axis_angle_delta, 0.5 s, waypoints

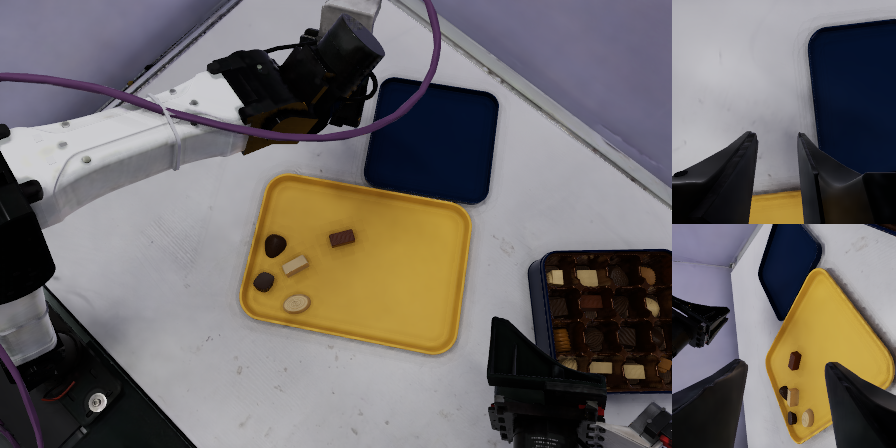R 392 -108 173, 81 45 -38, -13 -50 -86, 56. L 516 249 123, 66 30 -69, 43 -90 2, 28. Camera 247 -6 762, 19 20 -96, 68 -73 -2

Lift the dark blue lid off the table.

right position: -5.2 4.4 3.4; rotation: 0.96 -0.20 0.18 23.0; gripper: 5.6
left position: 3.1 -2.8 -3.6; rotation: 0.01 0.54 0.84 6.6; gripper: 2.8
